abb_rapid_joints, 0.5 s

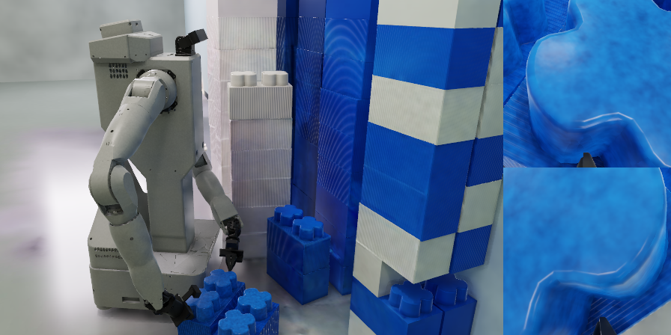R joints 2 -70 75 76 -57 26 17, 179 -451 199, 41 53 -74, 62 -76 -20, 0. L joints 3 16 -57 -71 -2 -1 31, 281 -173 216, 2 -85 -53, -99 -8 8, 0. Camera 532 -1753 1268, -9 93 -34, 100 10 0
T_ROB_R: MoveAbsJ [2.0,-70.2,75.1,76.0,-56.8,26.0,16.7], vmax, fine, tool0;
T_ROB_R: g_MoveTo 0.0;
T_ROB_L: MoveAbsJ [2.7,15.7,-56.7,-70.7,-2.0,-0.6,31.4], vmax, fine, tool0;
T_ROB_L: g_MoveTo 0.0;

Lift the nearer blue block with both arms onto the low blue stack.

T_ROB_R: MoveAbsJ [1.7,-67.8,74.9,73.6,-56.7,27.1,18.0], vmax, fine, tool0;
T_ROB_L: MoveAbsJ [3.6,13.7,-57.4,-66.9,-1.9,-3.0,31.9], vmax, fine, tool0;
